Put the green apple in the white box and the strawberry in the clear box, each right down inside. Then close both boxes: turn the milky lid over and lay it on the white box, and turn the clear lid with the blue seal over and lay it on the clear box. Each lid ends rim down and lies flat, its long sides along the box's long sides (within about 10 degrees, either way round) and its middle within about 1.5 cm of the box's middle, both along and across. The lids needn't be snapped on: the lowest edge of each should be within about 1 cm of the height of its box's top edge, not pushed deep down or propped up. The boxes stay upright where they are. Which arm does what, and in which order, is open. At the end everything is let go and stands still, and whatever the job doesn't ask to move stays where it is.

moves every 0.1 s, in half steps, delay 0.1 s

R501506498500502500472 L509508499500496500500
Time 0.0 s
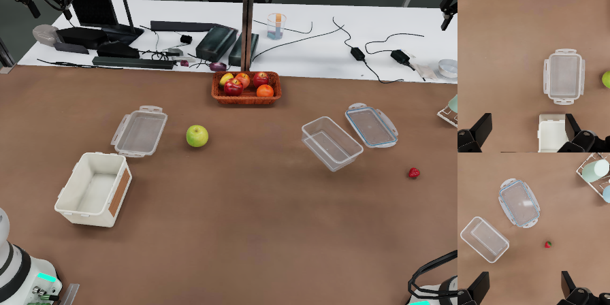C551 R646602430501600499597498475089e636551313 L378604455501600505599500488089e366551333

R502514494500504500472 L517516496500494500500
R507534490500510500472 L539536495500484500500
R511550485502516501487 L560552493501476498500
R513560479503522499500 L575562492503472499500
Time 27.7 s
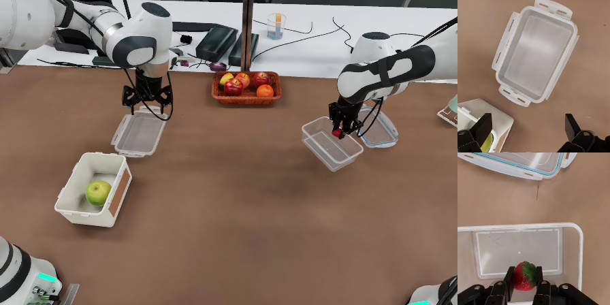C551 R594696430499600493549495413030e624563339 L432673433473596501593525528089e383559346

R488582519 L548558577490544513500
R490562519 L536550559492534510500
R491548520 L526550546494528508500
R491536520 L516544535494526508500
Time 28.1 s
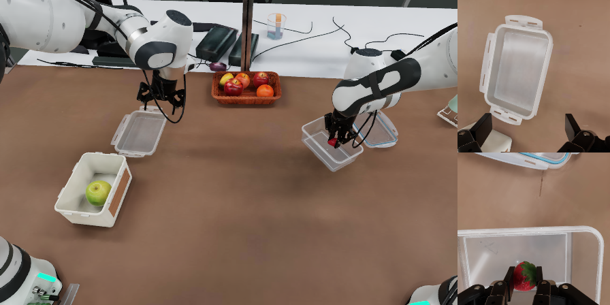C551 R594708430499600493550494414030e624568345 L439680442468595504595531509089e389566356

R491530520 L509538530495524507500
R492526518 L509534525495522507500
R492524518 L508530523496520505500
R492520518 L506526522496516505500
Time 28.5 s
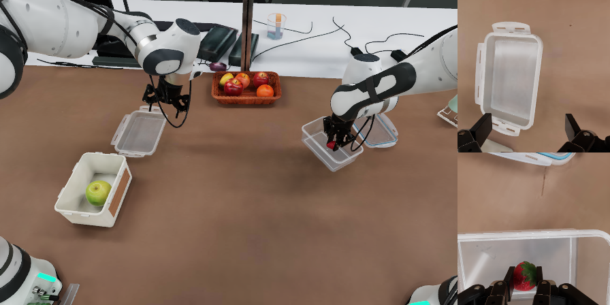C551 R594712430499600493550494414030e623570347 L440685444466594506594535499089e392571359

R490518518 L505524519497514503500
R490516518 L503524519497514503500
R491516516 L502526516497514503500
R491516516 L502528516497514503500
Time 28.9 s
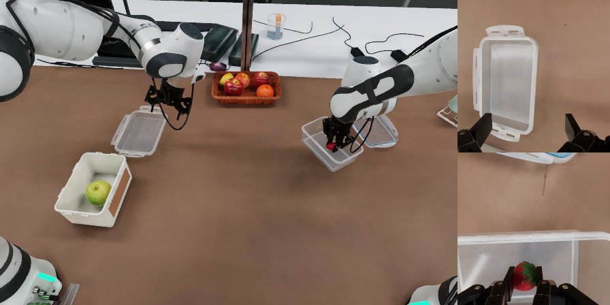C551 R594714430499600493550494414030e623571348 L441688445464593506593536494089e393572361

R491514516 L503524514497510503500
R491512516 L505518515497508501500
R491508516 L502512516499506502500
R490508518 L500508515499506502500
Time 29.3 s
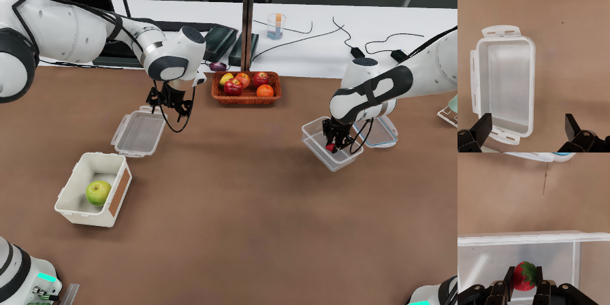C551 R594715430498600493550495414030e623572349 L441690445463593506592537491089e394574362

R494506515 L499508513499506502500
R495504511 L499508513
R498502506 L498508510
L499508508
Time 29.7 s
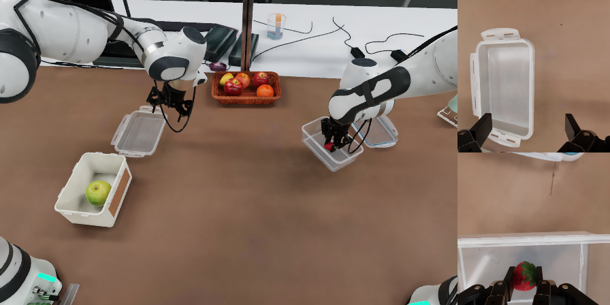C551 R593716432498600494550496414030e623573350 L441690446463593507592538490089e394574362

L498504506
hold
hold
L497496501
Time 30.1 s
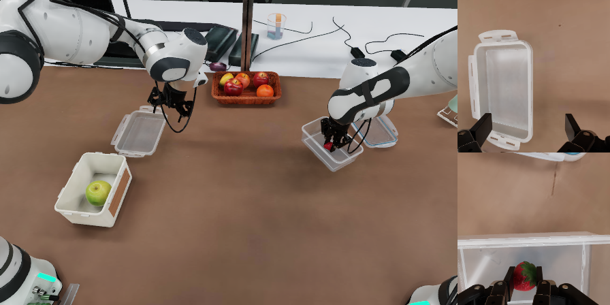C551 R593716432498600495550496414030e623573350 L442691447463593507592538488089e395575363

hold
hold
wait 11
R501498498500500500521 L499500497501500498460
R501498498500500500521 L499500497501500498460
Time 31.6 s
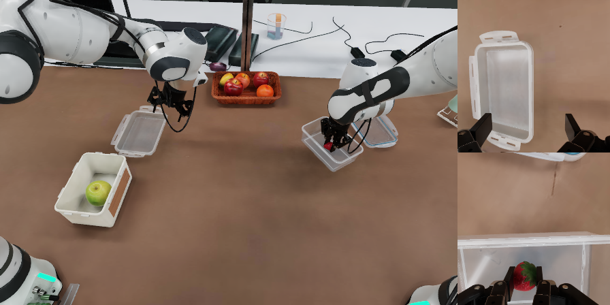C551 R593716432498600495550496414030e623573350 L441691448463592507592538489088e395575363

R501498498500500500521 L499500497501500498460
R501498498500500500515 L499500497501500498460
L500500496501500498476
L500500496501500498482
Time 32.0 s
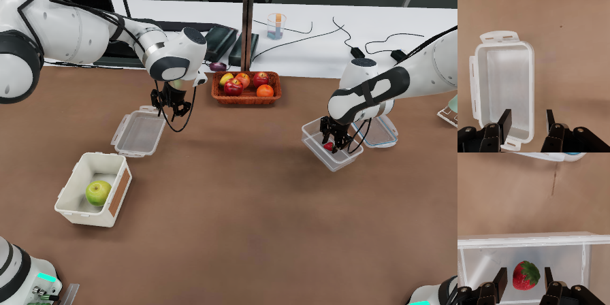C551 R593716432498600495550496413050e623573350 L441691448463592507592538489038e395575363

hold
hold
hold
hold
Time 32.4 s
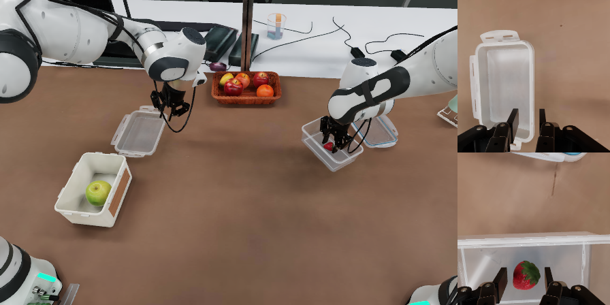C551 R593716432498600495550497414050e623573350 L441691447463593507592538488029e394575363

hold
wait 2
R500480500
R500458500
R499430497500498500500
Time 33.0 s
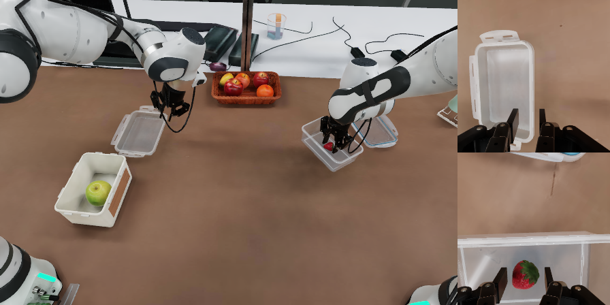C551 R593715432498600495550497414050e623572349 L441691447463593508592537488029e394575362

R498408495500494500500
R498396490497492501500
R503398493498482504500
R510404496498474506500
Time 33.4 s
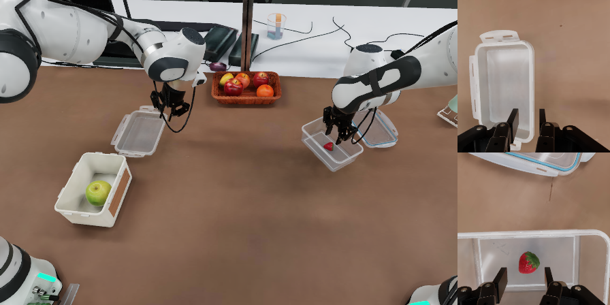C551 R593703433499600496551497414050e624567344 L441691447463593508592537488029e394575362

R530424506499466508500
R548442514498464510500
R565462525497462512500
R576476532499460513500
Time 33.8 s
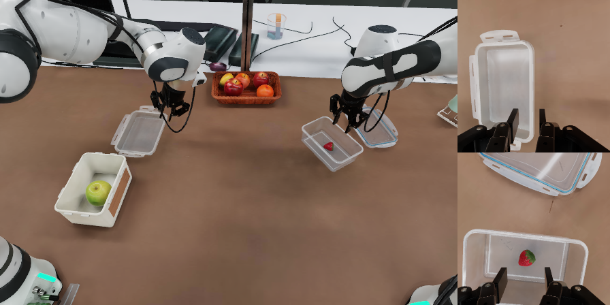C551 R599690435499600497563499423050e626562338 L441691447463593508592537489029e394575362

R577482539500460515500
R575486544500460515500
R571488547501460518500
R570492551503460519500 L502502501
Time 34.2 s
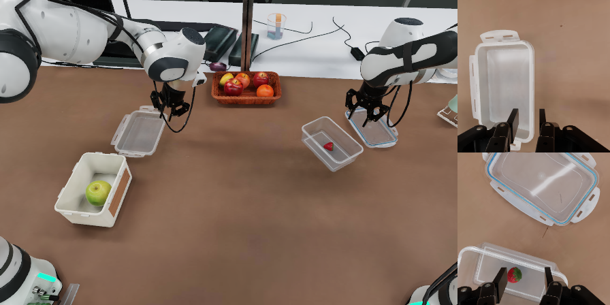C551 R613687439495600498577502436050e632562337 L441691447463593508592537489029e394575362

R568496555503460519500 L502504501
R569504557505460519500 L497512501
R568510561504460521500 L495520502
R569516564506460522500 L488534502
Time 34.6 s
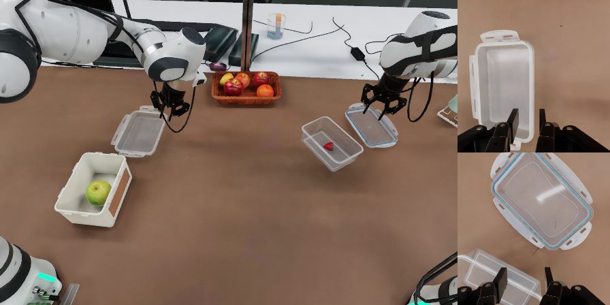C551 R626685444490600500587509452050e637562338 L441691447463593508592537489029e394575363

R570518566507460525500 L483546504
R564518564508462523500 L481552505
R564518564510462524500 L477556508
R566518565511462526500 L476558510
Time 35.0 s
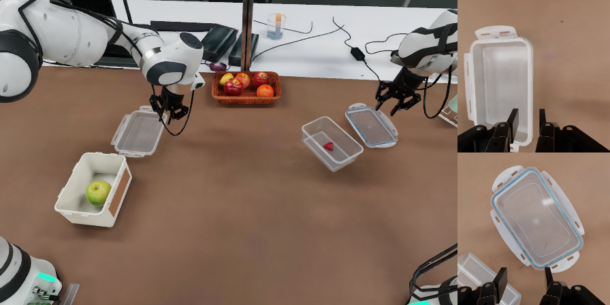C551 R639686450483599501594516469050e643566342 L439695447464593507593536489029e394575364

R567520567513462527500 L476556511
R571520569514462528500 L476554511
R574524570516462529500 L477548512
R569526568516462529500 L479542513
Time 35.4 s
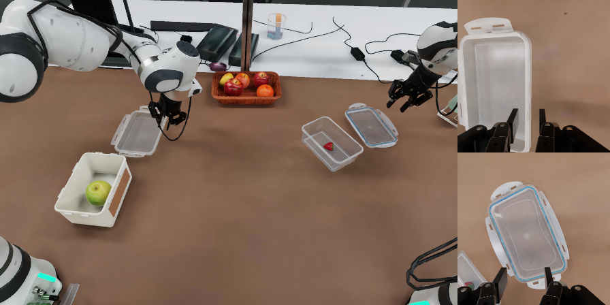C551 R651687455475597503596525487050e651571346 L437703446465594505593535489029e394577366

R547524559513472525500 L483530515503504503500
R538526555514476523500 L486524513503504503500
R528526551514478523500 L486520513503504503500
R524524547515478521500 L486518513502504505500
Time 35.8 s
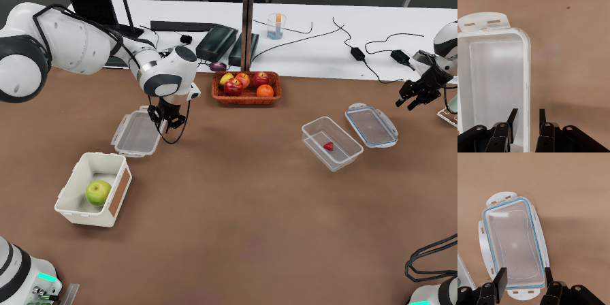C551 R660690460467594504595533502050e659578350 L436706447465594505593535490029e394579367

R523522542513482521500 L486516513504504506500
R521520537511484520500 L488516512504506506500
R518516536509486519500 L490516513505506504500
R512514533510488517500 L490514513505504504500
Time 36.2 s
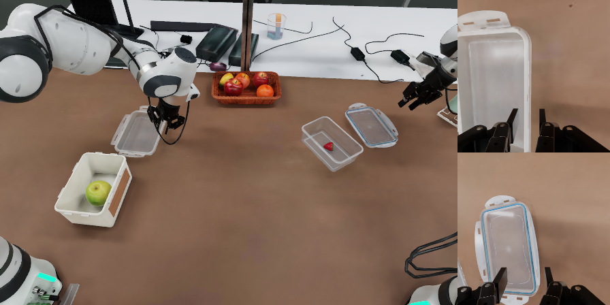C551 R665693463463593505592536511050e663583352 L435707447465594504593535489029e394579367

R510514533510490517500 L490514513505504504500
R507516529508490516500 L488512512505504504500
R509518525508490516500 L488514512505504504500
R507516525508492516500 L488512512505504504500
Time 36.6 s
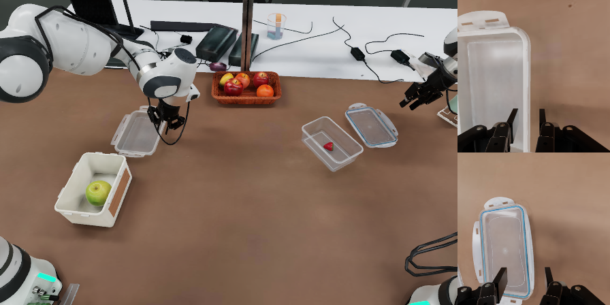C551 R667694465460592506591538516050e665586354 L435708447465594505593535489029e394579367

R505512524507494514500 L488512512502504505500
R501508522507496514500 L488510512502504505500
R499504519505496513500 L491510511502504505500
R497504518505496513500 L493510510503504503500
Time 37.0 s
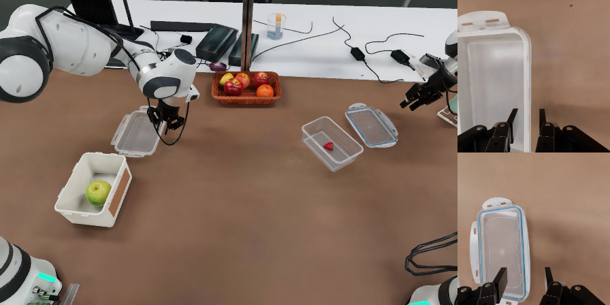C551 R668695466459591506590539518050e666589354 L434709447465593505593536489029e394580368

R497504518505498513500 L497506507
R501504518504498510500 L500504506
R503504512504500506500 L500500504
R502502510 L503498503
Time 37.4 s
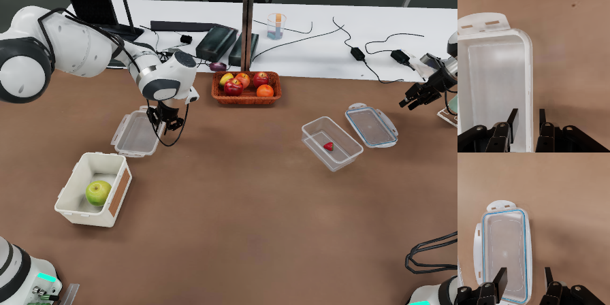C551 R667696467455589507588543519050e667590355 L433710448464593506592537488029e394580368

R498498504 L504498502
R496496500 L504498502
R496496498 L502498501
R497496497
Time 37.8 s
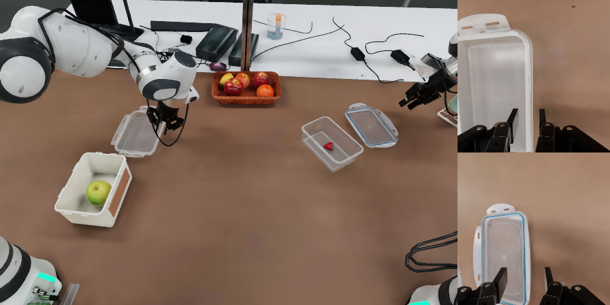C551 R667696468454588508587544520050e668592355 L433710448464593507592537488029e394580368

R500498496
R500498496
R500498496
R500498496
R502498494
R502498494
R502500494
R502502494
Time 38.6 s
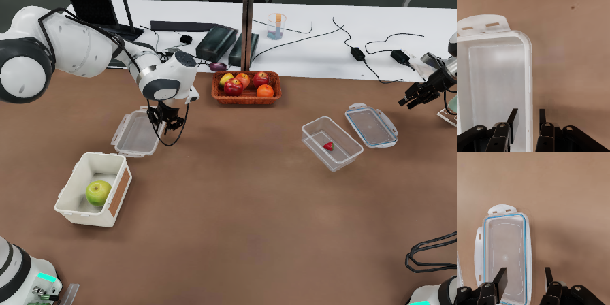C551 R667696469454588508587544520050e668592355 L434710448464593507592537488029e394580368

R502502494
R502502496
hold
hold
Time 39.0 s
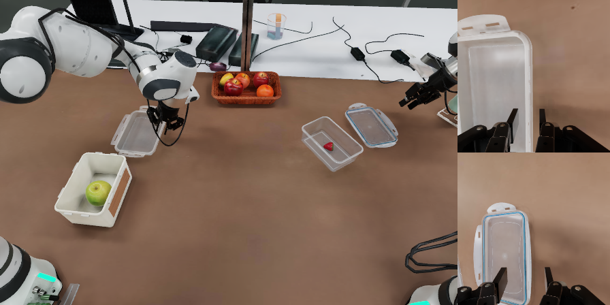C551 R667696468454589507588544520050e668592355 L434710448464593507592537488029e394580368

hold
hold
hold
R493512501500500500485
R488522502500500500485
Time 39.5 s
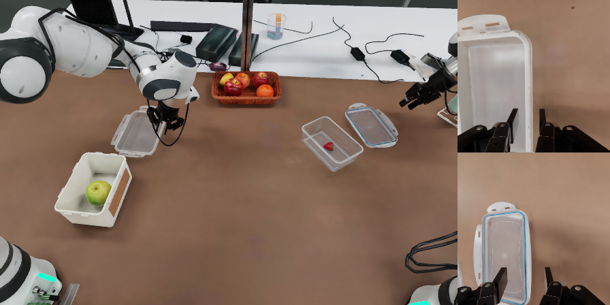C551 R667696468454589507588544520050e668591355 L434710448464593507592537488029e394580368

R474546500500500500486
R468560499
R465568500
R469564502
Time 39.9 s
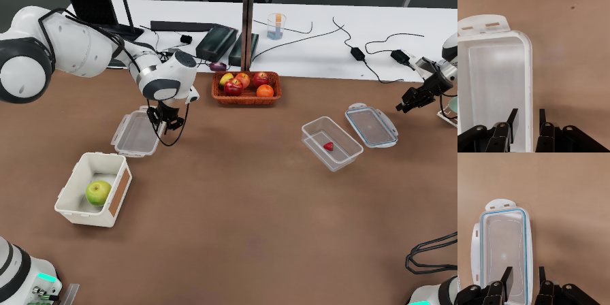C551 R664701466455589507588543520036e667592356 L434710448464593507592537488029e394580368

R480550507
R485542509
R490534509
R490532509
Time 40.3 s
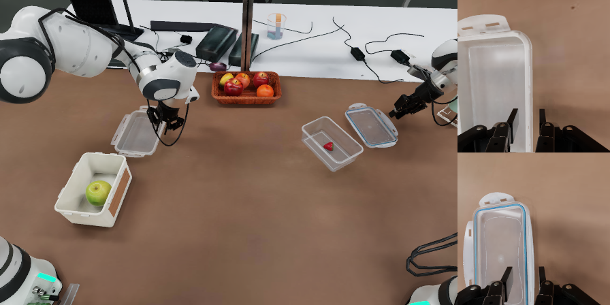C551 R661707465455589506588543520036e666593357 L434710448464593507592537488029e394580368

R489532511
R487530510
R489526511
R489526511
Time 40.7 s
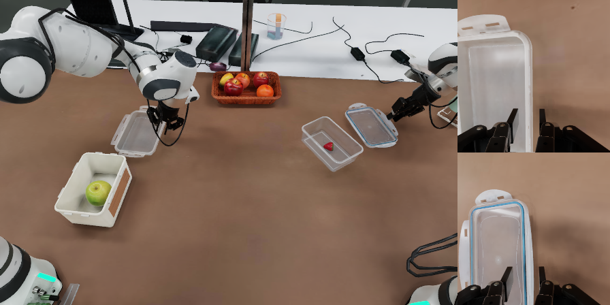C551 R659710465455589506588543519036e666594357 L434710448464593507592537488029e394580368

R489526511
R491524511
R493520512
R495516513
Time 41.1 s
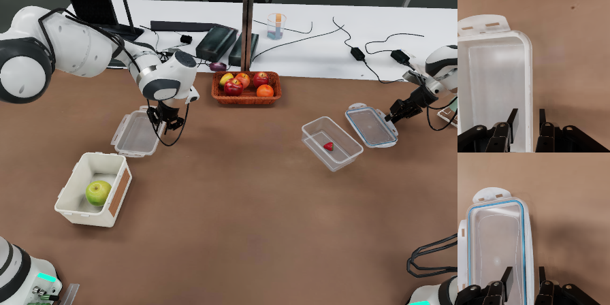C551 R658712465455589506588543519036e666594358 L434710448464593507592537488029e394580368

R497514512
R497512512
R497510512
R497508512
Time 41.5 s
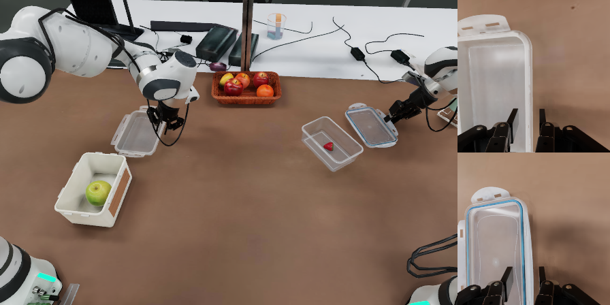C551 R658713465455589507588543519036e666595358 L434710448464593507592537488029e394580368

R499504513
R500500511
R500498506
R499496502
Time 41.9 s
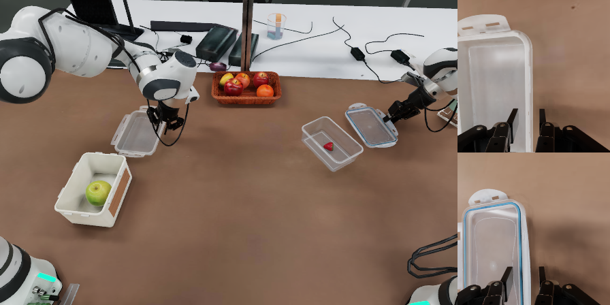C551 R658714466455589507588543519036e666597359 L434710448464593507592537488029e394580368

R498496499
R497496497
R498498495
R498498495
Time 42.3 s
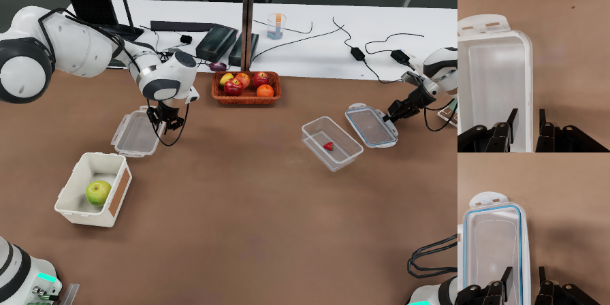C551 R658714467455589508588543520036e666597359 L433710448464593507592537488029e394580368

R500498494
R500498494
R500498496
R500498496
R502498496
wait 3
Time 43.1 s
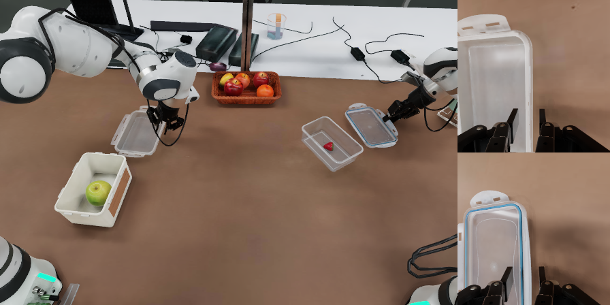C551 R658714467454589507588544520036e667597359 L433710448464593507592537488029e394580368

hold
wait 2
R499500497500500500465 L500498500500500500472
R501500498500500500465 L500498500500500500472
R501500498500500500465 L500498500500500500474
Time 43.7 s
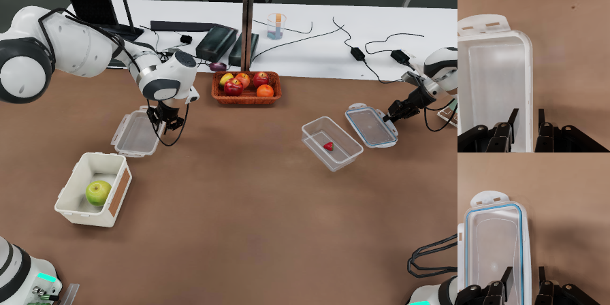C551 R658714467454589507588544520028e667597359 L433710448464593507592537488018e394580368

R501500498500500500481 L500500500500500500491
R499500497500500500495
R499500497500500500495
R499500497500500500495
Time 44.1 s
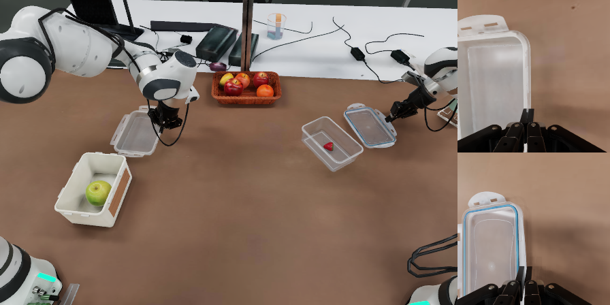C551 R658714467454588507588544520005e667597359 L434710448464593507592537488002e394580368

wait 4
R502492505 L497490497
R503486512 L492482492
R505454519502498490495 L488454486500498496498
R508422527504498484495 L484424480498498488498
R507382525506498470496 L487388479496498474498
R505356513507498457496 L489362476493498460498
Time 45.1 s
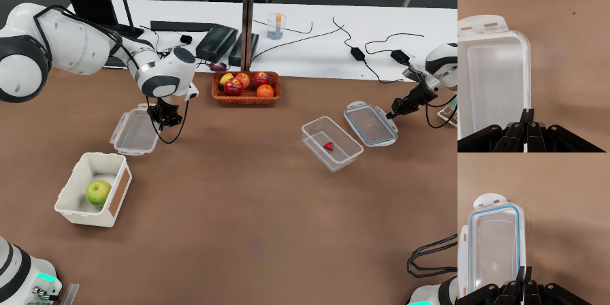C551 R658709469456589509588542522004e665594358 L434705449466594507593535489002e392577366

R505356498507500447497 L493356480493498449498
R504366486508502440498 L496360483495498446498
R505394483511504437498 L499384482497498445498
R508420482513504438499 L505406483497498445498
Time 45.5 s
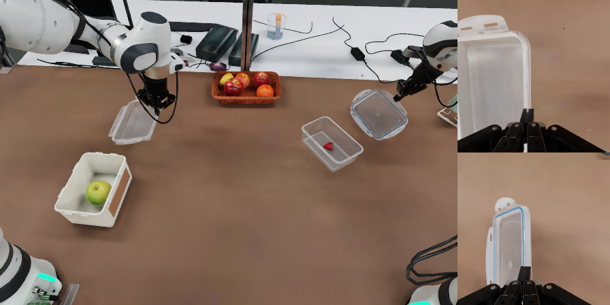C551 R657688471475596513594521526002e656580353 L434684448488599502599512491002e382566358

R509442484515504439499 L511428483500498444498
R509452489515504439499 L513438486500498444498
R508456492517504440499 L513444490502498444498
R505456498519504441499 L509444493501496446498
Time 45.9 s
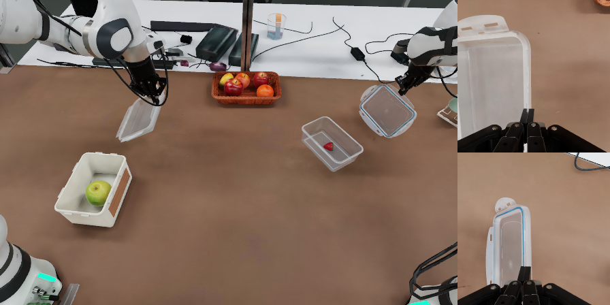C551 R658680468505598518596490527002e645570346 L437672447518598499598482494002e375559351

R503458499520502443499 L510450496503496447498
R502460501521500444499 L510454498503494447498
R501464503523500447499 L510464498505494448498
R498468504523500447499 L509472499505492448498
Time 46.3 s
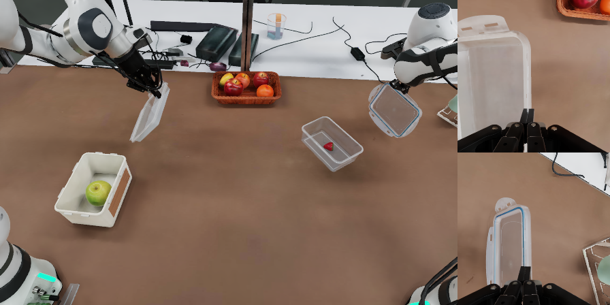C551 R658677466533591524589461526002e636566343 L441665447546589497589454496002e371557347

R498476506523498447499 L509484499507492448498
R497480507523498447499 L509494499505492448498
R498484506523498445499 L508504497504492450498
R499488508521500444499 L510510498502492449498
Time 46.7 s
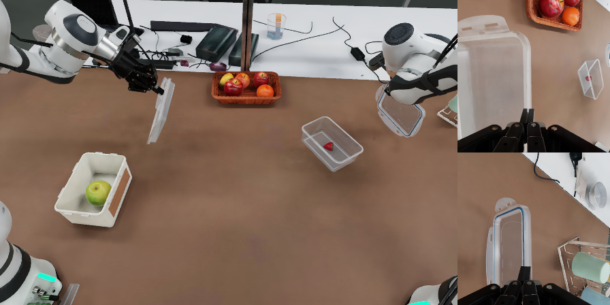C551 R658676464555577532574437523002e629565342 L444662447569572499572431499002e368556347

R498492514524498443499 L514518502503492447498
R498496521524498443499 L517524507503492447498
R498498525523496445499 L518532510503494447498
R496498529524496449499 L517532511501494451498
